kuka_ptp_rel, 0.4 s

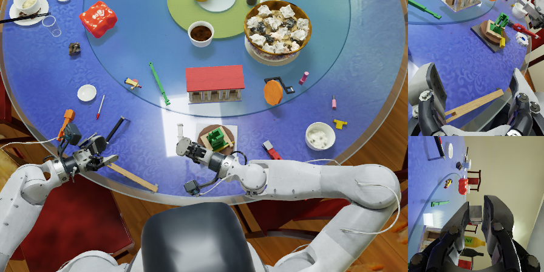R joints -155 51 134 -127 -94 24 19, 385 64 201, 43 90 -9, -6 13 99, 15. L joints 141 -16 -125 -111 -7 -42 -20, 383 285 172, 52 -81 -26, -70 -58 41, 87. Camera 58 -22 1139, 36 1 -93, 1 -100 -1

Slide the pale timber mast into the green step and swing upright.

R: GRIP(0.0)
L: PTP_REL {A1 -9.14, A2 0.84, A3 11.48, A4 9.52, A5 26.77, A6 -14.54, A7 20.77}
L: GRIP(88.1)
